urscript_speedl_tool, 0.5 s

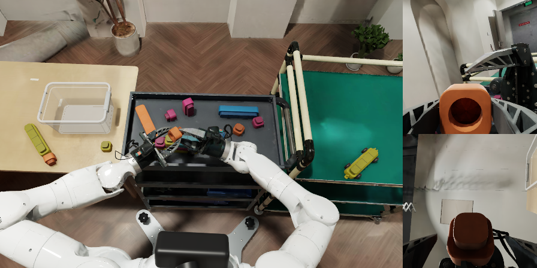R -50 900 447, -94 -28 21, -28 96 5, 67. L -70 894 449, 79 -1 61, 60 21 -77, 41. Camera 1199, 2 89 45, 100 -3 0

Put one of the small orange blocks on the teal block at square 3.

speedl(in_tool([0.001, 0.000, 0.020, 0.00, 0.00, 0.00]), a=5) # right
rq_move(22) # right
speedl(in_tool([0.000, 0.000, 0.000, 0.00, 0.00, 0.00]), a=5) # left
rq_move(255) # left
